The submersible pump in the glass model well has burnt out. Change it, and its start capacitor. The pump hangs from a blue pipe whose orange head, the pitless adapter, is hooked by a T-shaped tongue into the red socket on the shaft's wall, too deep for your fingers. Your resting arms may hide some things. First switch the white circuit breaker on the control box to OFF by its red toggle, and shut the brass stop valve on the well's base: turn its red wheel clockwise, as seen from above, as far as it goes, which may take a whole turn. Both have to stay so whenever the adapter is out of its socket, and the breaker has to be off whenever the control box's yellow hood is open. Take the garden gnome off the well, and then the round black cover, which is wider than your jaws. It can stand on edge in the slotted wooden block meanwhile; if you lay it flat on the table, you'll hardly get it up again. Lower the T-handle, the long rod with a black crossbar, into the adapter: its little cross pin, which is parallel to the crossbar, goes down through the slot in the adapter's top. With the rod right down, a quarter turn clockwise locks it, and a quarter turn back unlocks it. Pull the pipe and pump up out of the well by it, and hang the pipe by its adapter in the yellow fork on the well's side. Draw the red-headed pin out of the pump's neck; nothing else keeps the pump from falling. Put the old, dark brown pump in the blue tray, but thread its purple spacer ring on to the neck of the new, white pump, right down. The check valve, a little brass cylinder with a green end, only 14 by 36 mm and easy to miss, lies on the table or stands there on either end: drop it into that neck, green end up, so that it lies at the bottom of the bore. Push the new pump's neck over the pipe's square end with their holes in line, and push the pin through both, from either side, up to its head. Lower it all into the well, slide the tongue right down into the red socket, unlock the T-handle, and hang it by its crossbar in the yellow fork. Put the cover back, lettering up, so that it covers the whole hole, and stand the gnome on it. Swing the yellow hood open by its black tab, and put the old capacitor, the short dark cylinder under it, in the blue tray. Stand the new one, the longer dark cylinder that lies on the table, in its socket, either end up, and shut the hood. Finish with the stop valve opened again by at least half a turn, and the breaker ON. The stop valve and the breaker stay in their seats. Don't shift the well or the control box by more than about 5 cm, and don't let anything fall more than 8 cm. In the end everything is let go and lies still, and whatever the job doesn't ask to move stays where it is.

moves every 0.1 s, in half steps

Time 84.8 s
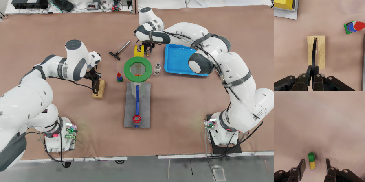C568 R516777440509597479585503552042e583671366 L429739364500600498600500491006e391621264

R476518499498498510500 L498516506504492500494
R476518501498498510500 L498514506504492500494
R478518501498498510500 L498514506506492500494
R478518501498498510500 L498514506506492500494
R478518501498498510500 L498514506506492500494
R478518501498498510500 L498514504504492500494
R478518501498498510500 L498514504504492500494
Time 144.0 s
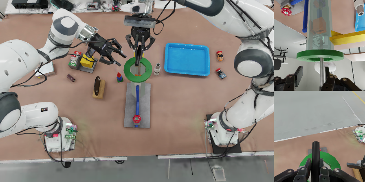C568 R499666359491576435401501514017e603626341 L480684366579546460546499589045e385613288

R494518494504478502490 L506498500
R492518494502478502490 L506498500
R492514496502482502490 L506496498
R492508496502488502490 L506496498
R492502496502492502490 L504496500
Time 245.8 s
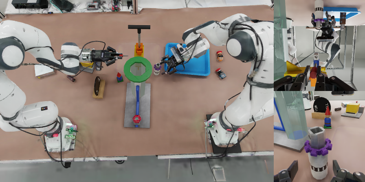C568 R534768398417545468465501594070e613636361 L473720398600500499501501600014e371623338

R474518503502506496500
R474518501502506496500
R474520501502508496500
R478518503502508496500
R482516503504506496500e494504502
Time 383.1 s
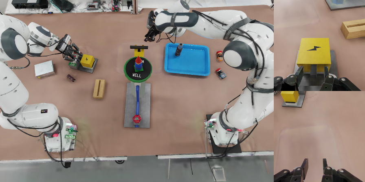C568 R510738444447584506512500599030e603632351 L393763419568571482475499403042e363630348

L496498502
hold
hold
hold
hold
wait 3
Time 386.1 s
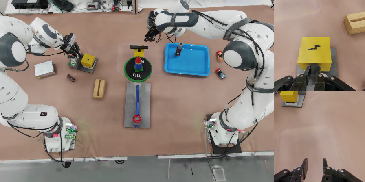C568 R510738444447584506512500599030e603632351 L395758419550586489476502403012e370622337

L518478493501500526490
L518480493501500526490
L518480493503500526490
L520480493503500526490
L520482493503500526490
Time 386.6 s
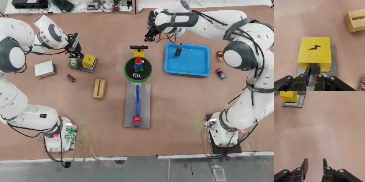C568 R510738444447584506512500599030e603632351 L398755418537592492476502403012e373619331

L520482493503500526490
L520482493503500526490
L520484493503500524490
L520484493503500524490
L522486493503500524490
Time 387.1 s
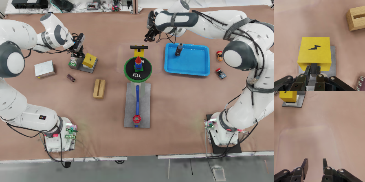C568 R510738444447584506512500599030e603632351 L400753418524597495476501403012e375617327

L522486493503500526490
L522486493503500526490
L522486493505500526490
L522488493505500524490
L522488493505498524490
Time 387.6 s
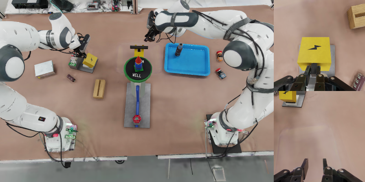C568 R510738444447584506512500599030e603632351 L403751417510599498475500403012e376617324

L522490493505498524490
L524490493505498526490
L524490493505498526490
L524492493505498524490
L524492493505498524490
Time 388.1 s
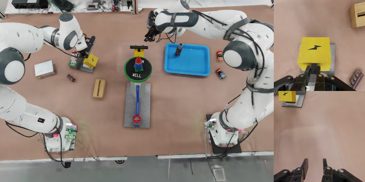C568 R510738444447584506512500599030e603632351 L406750416497600502475501403012e378616323

L524492493505498524490
L524494493503498526490
L524494493503498526490
L522496493503498528490
L522496495503496528490
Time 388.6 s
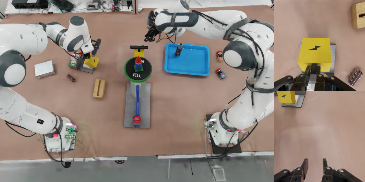C568 R510738444447584506512500599030e603632351 L410749415485599506474502403012e380616322

L520496497503496530490
L518498501503494530490
L516498505503494530490
L516500509503492530490
L512500510503492524490
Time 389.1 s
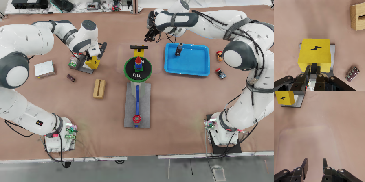C568 R510738444447584506512500599030e603632351 L414749412472596509473501404012e383617323

L512500510503492524490
L512500510505492526490
L510500510503492522490
L506500512503492518490
L502500512501492514490
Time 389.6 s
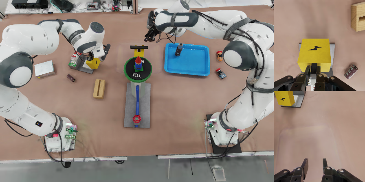C568 R510738444447584506512500599030e603632351 L415749412465593510473500404012e385618324

L501500514502492512490
L499500514502492510490
L499500514504492510490
L499500514504492510490
L499500514504492510490
L499500514504492510490
L499500514504492510490
L499500514502492510490
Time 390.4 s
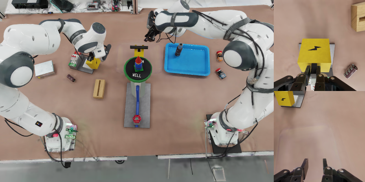C568 R510738444447584506512500599030e603632351 L416749412463592510474500404012e386618325

L497500514502494506490
L495500514502496504490
L494498512
L492498512
L492498512
L498500508502498506490
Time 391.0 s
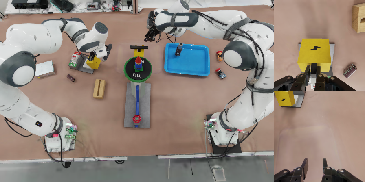C568 R510738444447584506512500599030e603632351 L417749412461592510475499403013e387619326

L502500504504498508490
L506500500504500512490
L508500498504500512490
L510502496503500514490
L512502496503500516490
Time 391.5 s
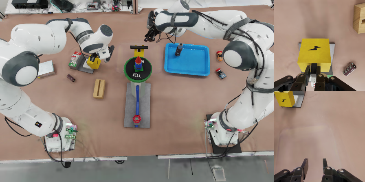C568 R510738444447584506512500599030e603632351 L418749412455588511475500403013e389620328

L514502495505500518490
L516504495505500520490
L512502496503500516490
L512504496503500516490
L512504496503500516490
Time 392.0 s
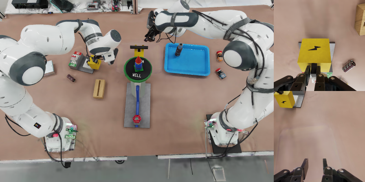C568 R510738444447584506512500599030e603632351 L421750411445582514475500403012e394622330

L510502496502500512490
L506502498502500508490
hold
hold
hold
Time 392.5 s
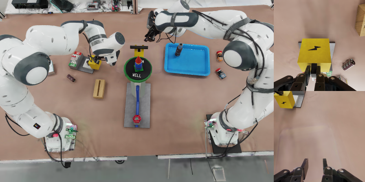C568 R510738444447584506512500599030e603632351 L422750411442580515475500403012e396624331

hold
L500500500498500500540
L500500500498500500540
L500500500498500500540
L504500500500500498538
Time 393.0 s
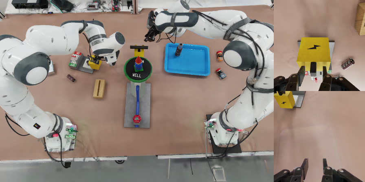C568 R510738444447584506512500599030e603632351 L421750411441579515476500403042e396624331

L506502500500500498527
L504502500498502498515
L504502500
L504502500
L504502500
L504502500
L504502500
L504502500
L504502500
L504502502
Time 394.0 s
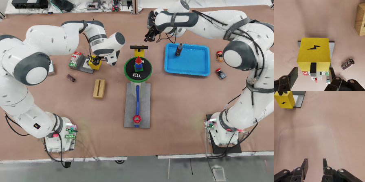C568 R510738444447584506512500599030e603632351 L421750411441579515476500403063e396623331

L494482504497502486500
L484462505493502472500
L464462509490500456500
L440462508488500448500
L422472501488500444500
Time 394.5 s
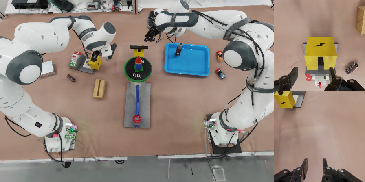C568 R510738444447584506512500599030e603632351 L419747415457590510474499403063e390621329

L416482491488500444500
L422490485490498444500
L428494485490498444500
L436500486490498444500
L442504490492500446500
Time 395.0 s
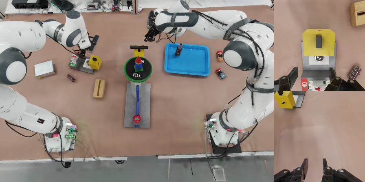C568 R510738444447584506512500599030e603632351 L406747417493600500474498403063e379617324

L454516490492498446500
L466524489494498450500
L478522489495498464500
L488528492497498474500
L498530494497496480500
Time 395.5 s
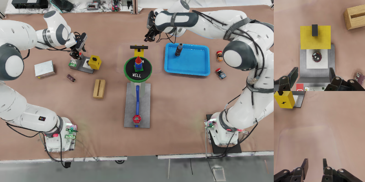C568 R510738444447584506512500599030e603632351 L401751417519598494473499404063e375617325

L502532494497496482500
L498530496499498484500
L496528498499498484500
L496524502499496486500
L496524502499496486500
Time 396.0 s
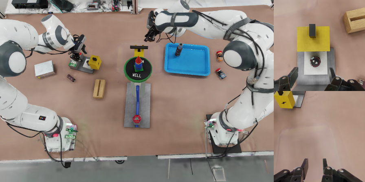C568 R510738444447584506512500599030e603632351 L402755416529595492473500404063e375618329

L498518504498496488500
L498512504498498492500
L500506504500498494500
L502502504
hold
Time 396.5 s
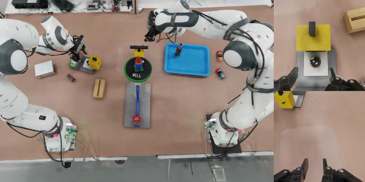C568 R510738444447584506512500599030e603632351 L402757416531595491473500404063e375619331

hold
hold
hold
hold
hold
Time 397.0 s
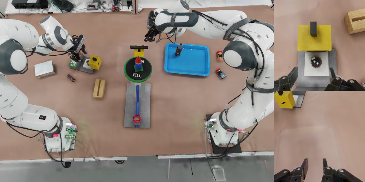C568 R510738444447584506512500599030e603632351 L402757416533594492474501403063e375619331

hold
hold
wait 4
L506518498
L512536496
L512536496
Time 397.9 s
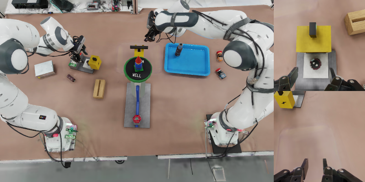C568 R510738444447584506512500599030e603632351 L403759416534594491474500403063e375620332

L512542498
L510542502
L510538502
L508528504
L506524504
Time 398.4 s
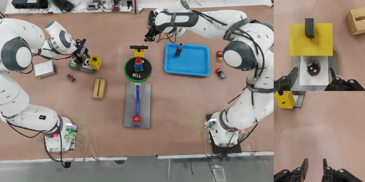C568 R510738444447584506512500599030e603632351 L405766415534594490474499403063e376622336

L506520506
L506520506
L506520506
L506522506
L506520506
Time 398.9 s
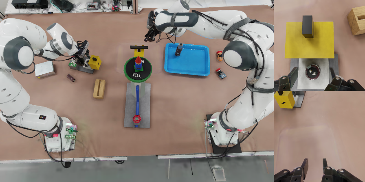C568 R510738444447584506512500599030e603632351 L406769414534594490474499403063e377623338

L504514506
L504508508
L502504508
L502502510
L502502508
L502502508
L500502508
L500502508
L500502508
L500502506
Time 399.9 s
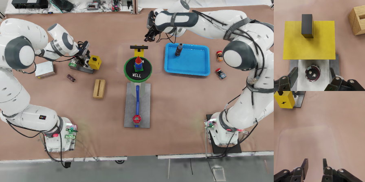C568 R510738444447584506512500599030e603632351 L406770414534594490474499403063e377624339

L500502506
L502504504
L502504504
L502504504
L502502504
L502502504
L502502504
L502502504
L502502504
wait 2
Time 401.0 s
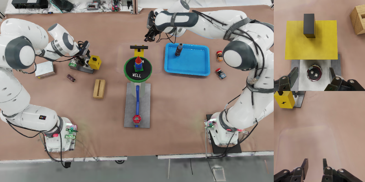C568 R510738444447584506512500599030e603632351 L407770415533594492474501403063e378624339

hold
hold
hold
hold
hold
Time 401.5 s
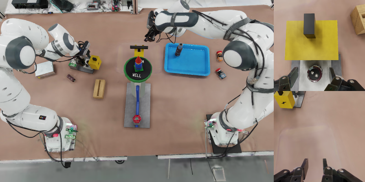C568 R510738444447584506512500599030e603632351 L407771415533594492474501403063e378624339

hold
hold
hold
L500500498498500500460
L500500498498500500460
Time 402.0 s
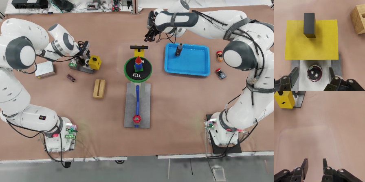C568 R510738444447584506512500599030e603632351 L407771415533594492474501403053e378624339

L500500498498500500460
L500500498498500500460
L500500498498500500469
L500498498498500500472
L500498498498500500472
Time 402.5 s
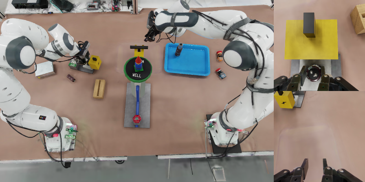C568 R510738444447584506512500599030e603632351 L406771415533594492474501403029e378624339

L500498498498500500472
hold
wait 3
L500484500
L500468500
L500452500
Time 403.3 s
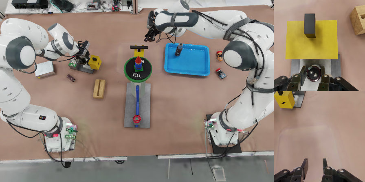C568 R510738444447584506512500599030e603632351 L407770415534594491474500403029e378624339

L498440500
L480418503
L464404507
L451384520500492500490
L445374530496484498490
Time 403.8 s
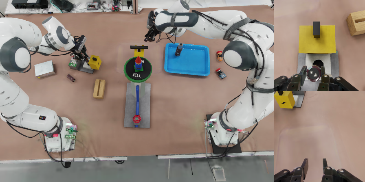C568 R510738444447584506512500599030e603632351 L403758418535593490475499403029e376621334

L476394543488472496490
L506418554480464493490
L518454543484472495490
L534472551480470495490
L544484560478464491490
